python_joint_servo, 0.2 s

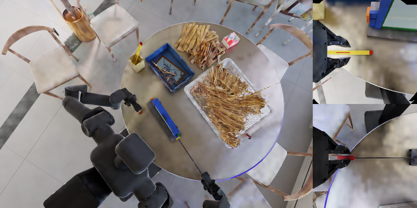R joints 42 -75 -14 -105 3 11 58, 287 -460 71, 1 16 -99, 100 -9 0, 20. L joints 31 61 -11 -136 -42 47 -72, 215 334 64, 1 1 -100, -100 -6 -1, 41. Camera 182 -24 1450, 13 16 -98, 78 -62 0
right.servo_j([0.740, -1.309, -0.239, -1.829, 0.047, 0.188, 1.012])
right.gripper.move(0.020)
left.servo_j([0.547, 1.067, -0.196, -2.366, -0.731, 0.815, -1.258])
left.gripper.move(0.041)

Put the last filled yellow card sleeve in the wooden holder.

right.gripper.move(0.012)
left.servo_j([0.517, 1.039, -0.239, -2.309, -0.735, 0.784, -1.226])
left.gripper.move(0.042)
